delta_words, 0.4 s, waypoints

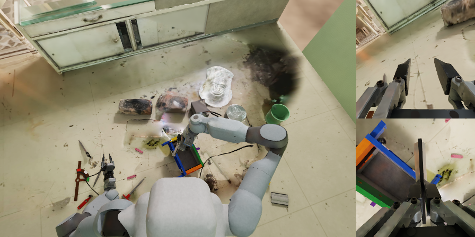R 23 1196 340, -32 94 -13, -90 -25 37, 5. L -480 1377 325, -29 19 94, 87 45 18, 36. Camera 1509, 2 91 41, 100 -2 0

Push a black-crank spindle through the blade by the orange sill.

R right 0 tipaway 0 close 5 L left 74 down 27 away 2 tipnear 9 ccw 17 tipright 18 open 1
